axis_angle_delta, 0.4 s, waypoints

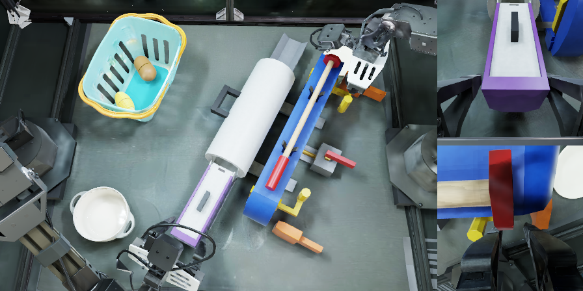R 169 -287 101, 0 0 -100, 89 -45 0, 26. L -164 86 63, 80 -38 -47, -44 -90 0, 69. Camera -280 9 855, 36 2 -93, 2 -100 -1

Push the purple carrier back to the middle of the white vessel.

right position: 0.0 0.0 0.0; gripper: 2.6
left position: -5.8 2.5 1.0; rotation: 0.35 0.93 -0.09 7.1; gripper: 4.9
